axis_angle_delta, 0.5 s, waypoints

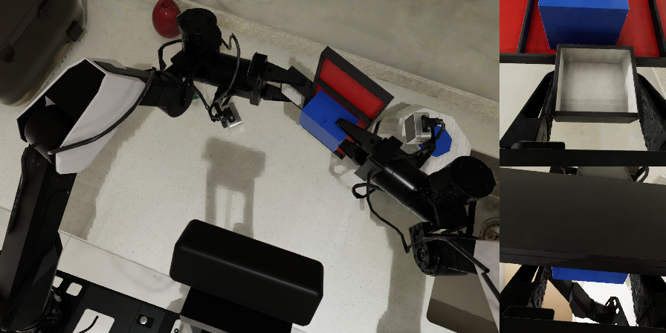R 398 -72 254, 36 93 -1, 8 -5 -100, 58. L 457 12 246, 4 -100 4, 6 -4 -100, 58. Camera 156 0 781, 27 8 -96, 32 -95 1

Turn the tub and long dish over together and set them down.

right position: -0.5 1.5 -0.4; rotation: 0.21 0.97 0.09 19.8; gripper: 4.4
left position: -1.6 2.0 -1.8; rotation: 0.20 0.97 0.10 19.7; gripper: 4.4
